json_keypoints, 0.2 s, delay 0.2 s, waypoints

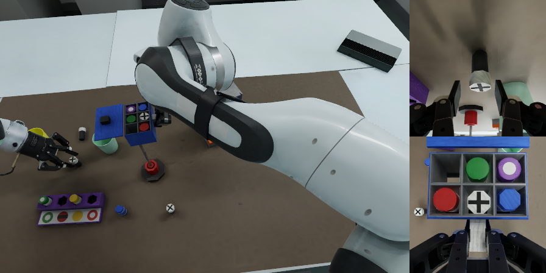R 534 92 268, -4 34 -94, 100 9 -1, 19. L 546 441 56, -6 -54 -84, 99 -10 0, 46. Camera 145 -5 810, 51 -5 -86, -10 -99 0
{"right": {"points": [538.5, 51.6, 380.9, 514.2, 90.2, 268.2, 553.2, 93.8, 267.8]}, "left": {"points": [552.7, 505.4, 156.7, 578.7, 437.4, 55.8, 513.4, 443.9, 55.9]}}

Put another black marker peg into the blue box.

{"right": {"points": [538.7, 51.7, 381.1, 524.3, 91.7, 268.4, 544.3, 93.4, 268.2]}, "left": {"points": [555.4, 506.0, 149.2, 581.5, 439.2, 47.7, 516.9, 445.7, 47.5]}}
